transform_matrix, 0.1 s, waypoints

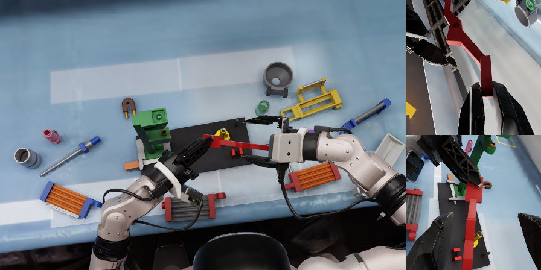R 276 -69 228, 31 86 -41, 92 -16 36, 62. L 289 12 196, 62 -78 -7, 40 39 -83, 10. Camera 86 37 952, 28 -3 -96, -10 -100 0
right matrix: -0.247 0.918 0.311 0.276 0.489 -0.159 0.857 -0.069 0.836 0.364 -0.410 0.228; gripper: 0.062
left matrix: -0.674 0.401 0.620 0.289 -0.487 0.390 -0.782 0.012 -0.555 -0.829 -0.068 0.196; gripper: 0.010

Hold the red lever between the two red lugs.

right matrix: -0.224 0.916 0.332 0.272 0.532 -0.171 0.830 -0.069 0.817 0.363 -0.449 0.222; gripper: 0.061
left matrix: -0.672 0.400 0.623 0.290 -0.492 0.388 -0.779 0.012 -0.553 -0.830 -0.063 0.196; gripper: 0.000
